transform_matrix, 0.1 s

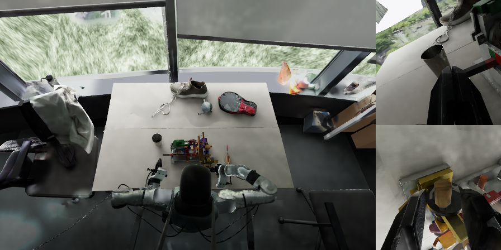R 195 -104 79, 19 50 -84, -10 86 50, 34. L 211 189 119, 100 -4 -9, -8 -89 -45, 0. Camera -92 37 1154, 46 1 -89, 7 -100 2
right matrix: -0.977 -0.097 0.191 0.195 0.013 0.863 0.505 -0.104 -0.214 0.496 -0.842 0.079; gripper: 0.034
left matrix: 0.064 -0.077 0.995 0.211 -0.455 -0.890 -0.040 0.189 0.888 -0.450 -0.091 0.119; gripper: 0.000

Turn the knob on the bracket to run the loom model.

right matrix: -0.976 -0.098 0.196 0.198 0.013 0.866 0.500 -0.100 -0.219 0.490 -0.844 0.071; gripper: 0.032
left matrix: 0.062 -0.076 0.995 0.211 -0.457 -0.889 -0.040 0.190 0.888 -0.452 -0.090 0.119
